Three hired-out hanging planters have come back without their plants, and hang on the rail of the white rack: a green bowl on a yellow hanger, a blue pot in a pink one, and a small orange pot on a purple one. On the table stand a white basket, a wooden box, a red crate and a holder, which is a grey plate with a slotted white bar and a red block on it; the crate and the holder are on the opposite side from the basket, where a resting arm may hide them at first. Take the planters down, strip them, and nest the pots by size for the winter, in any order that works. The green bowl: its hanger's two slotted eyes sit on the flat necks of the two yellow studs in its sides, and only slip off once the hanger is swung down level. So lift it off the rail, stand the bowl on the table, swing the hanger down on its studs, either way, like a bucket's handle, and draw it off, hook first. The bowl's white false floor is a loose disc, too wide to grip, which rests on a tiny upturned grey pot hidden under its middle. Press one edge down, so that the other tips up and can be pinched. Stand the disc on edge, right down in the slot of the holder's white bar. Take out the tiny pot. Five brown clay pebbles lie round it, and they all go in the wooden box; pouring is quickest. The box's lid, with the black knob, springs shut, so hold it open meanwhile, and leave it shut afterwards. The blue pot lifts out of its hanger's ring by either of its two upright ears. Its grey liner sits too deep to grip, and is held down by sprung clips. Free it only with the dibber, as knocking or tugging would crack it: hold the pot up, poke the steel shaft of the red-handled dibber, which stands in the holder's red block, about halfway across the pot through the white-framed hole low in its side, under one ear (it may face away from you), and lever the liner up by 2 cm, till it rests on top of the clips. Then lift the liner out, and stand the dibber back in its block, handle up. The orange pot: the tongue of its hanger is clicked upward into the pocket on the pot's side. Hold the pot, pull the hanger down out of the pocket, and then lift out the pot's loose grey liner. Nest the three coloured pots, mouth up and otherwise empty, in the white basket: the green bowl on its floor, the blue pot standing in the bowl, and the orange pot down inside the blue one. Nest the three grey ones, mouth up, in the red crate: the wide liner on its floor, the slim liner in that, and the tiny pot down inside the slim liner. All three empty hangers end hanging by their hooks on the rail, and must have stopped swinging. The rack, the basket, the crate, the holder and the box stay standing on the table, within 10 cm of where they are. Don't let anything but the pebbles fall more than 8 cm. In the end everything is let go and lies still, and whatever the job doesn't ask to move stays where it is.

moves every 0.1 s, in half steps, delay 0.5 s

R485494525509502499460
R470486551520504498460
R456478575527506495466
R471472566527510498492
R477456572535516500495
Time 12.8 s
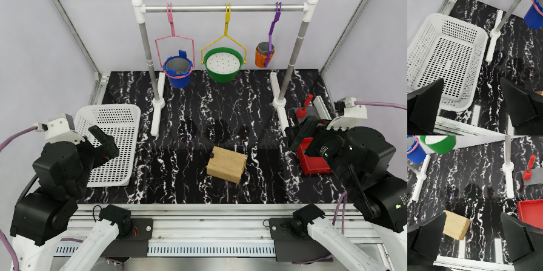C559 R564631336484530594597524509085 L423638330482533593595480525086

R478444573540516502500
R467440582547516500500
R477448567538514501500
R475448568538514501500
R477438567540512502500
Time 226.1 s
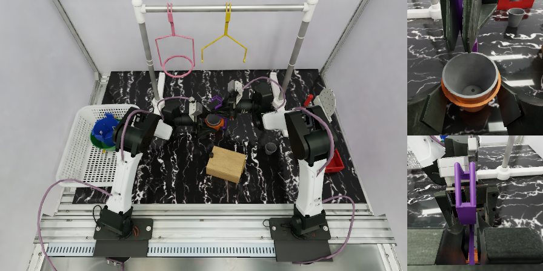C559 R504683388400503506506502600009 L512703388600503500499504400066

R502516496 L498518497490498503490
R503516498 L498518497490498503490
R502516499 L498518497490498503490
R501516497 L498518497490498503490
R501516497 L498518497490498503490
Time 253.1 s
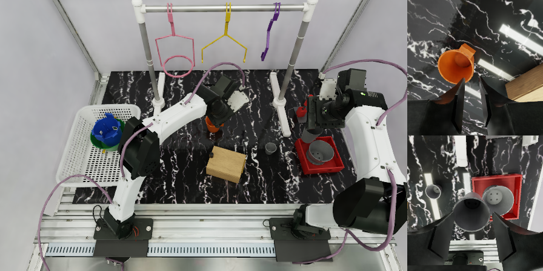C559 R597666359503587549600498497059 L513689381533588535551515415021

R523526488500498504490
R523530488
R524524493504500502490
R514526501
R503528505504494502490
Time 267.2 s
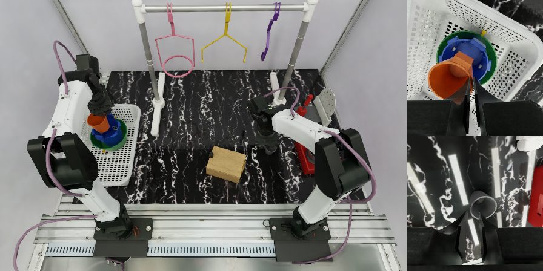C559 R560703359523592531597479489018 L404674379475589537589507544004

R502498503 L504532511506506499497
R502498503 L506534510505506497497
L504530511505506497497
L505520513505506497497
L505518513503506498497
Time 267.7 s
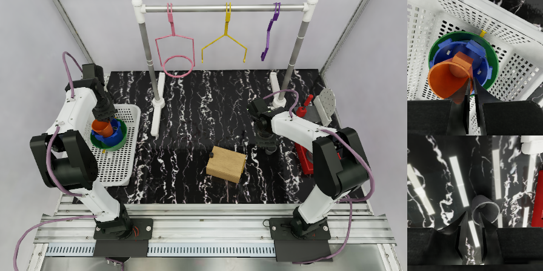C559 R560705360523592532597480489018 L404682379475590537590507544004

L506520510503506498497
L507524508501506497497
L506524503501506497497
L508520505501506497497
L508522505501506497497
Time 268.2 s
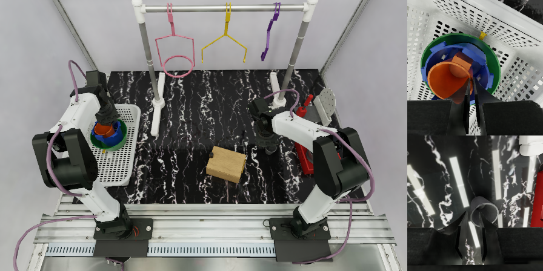C559 R560705361523592533597480489018 L404688379475589538590506544004

L508524505499506498497
L508520505499506498497
L506514506499506498497
L508512505498506497497
L508512505498506497497
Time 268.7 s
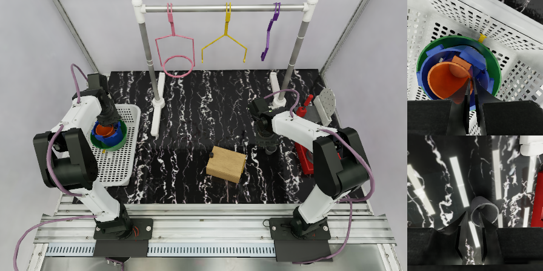C559 R560705361522592532597480489018 L404691379475588539590506544004

L508512502496506498497
L508512502496506498497
L506512503496506498497
L505512501496506498497
L505510501
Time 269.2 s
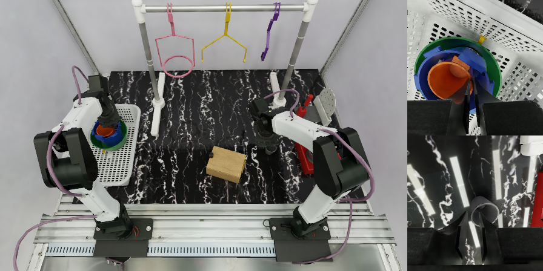C559 R560705361522592532597480489018 L403692380475588540590505544004

L503504501
hold
hold
hold
R498498501501500502482 L499498503503498501514
R498498501501500502482 L500498500502498499507
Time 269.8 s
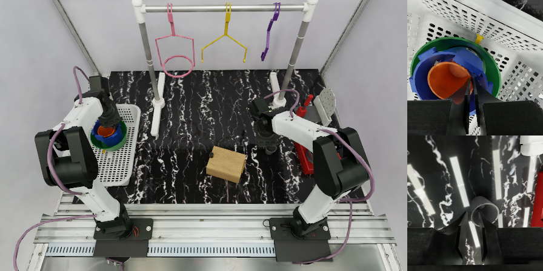C559 R560705361522592532597480489018 L404694380477589539591505542004

R498498501501500502490 L500498500502498499505
hold
hold
hold
hold
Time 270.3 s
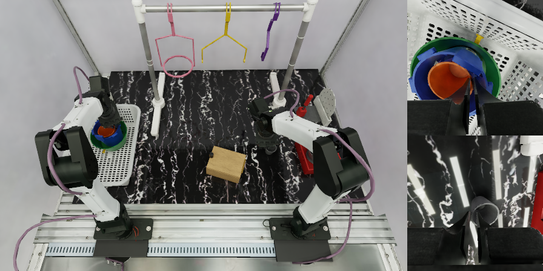C559 R560705361522592532597480489004 L404694380477589540591505541014

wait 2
R502474499 L502486499
R504450500 L502472499
R527430498501502497497 L501460497
R546418496 L499448498
R555430491499502494497 L498446501
R564438483495502491497 L500446500
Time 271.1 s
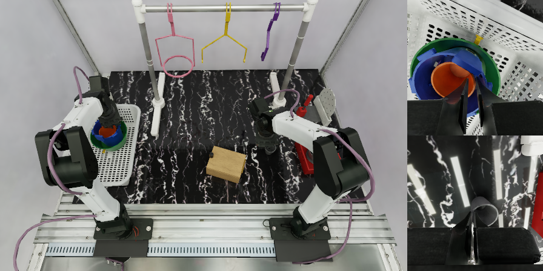C559 R560705361521592533598481489004 L404694380477589540591505541010

R568444481492500491497 L501448497
R574442484492498491497 L501446497
R559452486493498492497 L501450497
R559448486494496494497 L501450497
R559448486494496494497 L501452495
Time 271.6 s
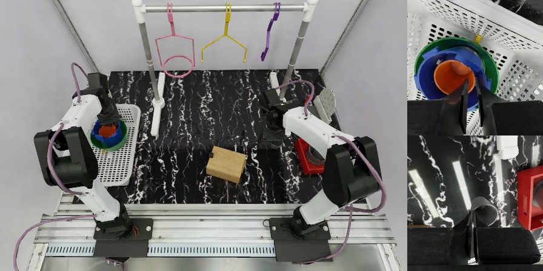C559 R566693362522591536597483485004 L404690380477589539591505541010

R570442484494498494497 L501446497
R557450487494498494497 L501450497
R559458486494498497497 L504446491
R564464483492500498497 L509442483
R577466480493502500497 L512436477
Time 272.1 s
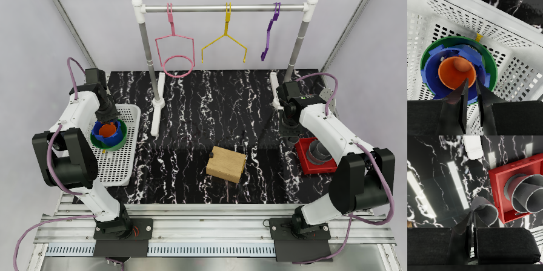C559 R578684360525591534597480483004 L404686380477590538591505541010

R586474480494506501497 L512426474
R575484481495504503497 L516428472
R560492483495504503497 L517436474
R548496488495502503497 L518446475
R528496493 L514458480
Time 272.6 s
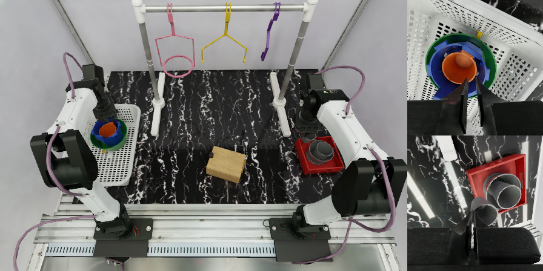C559 R592677359527591532595479479004 L404681379477590538591505542010

R517504497 L514460480
R508510502 L512456481
R506514503 L512454481
R508518502498500501497 L511452484
R507522500 L509454483
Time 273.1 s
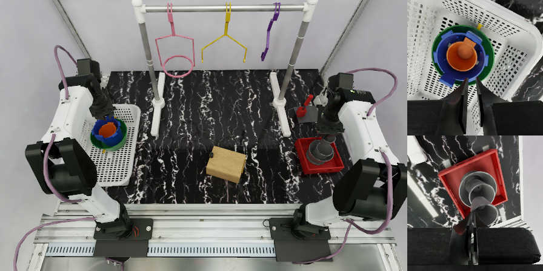C559 R606676356528592529594480473004 L406673376478589539591504542010

R507524500 L510458485
R507524500 L509460483
R508520502 L508462486
R505516501 L506466487
R504512502 L504470491
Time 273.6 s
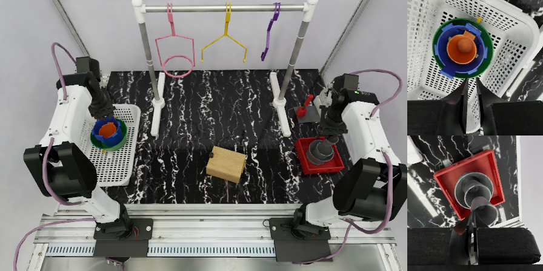C559 R607677355527592530595481473004 L408669373478589539591504542010

R501510502 L502472492
R501510502 L503474494
R501510502 L501474495
R501510502 L502476496
R500508500 L500484496
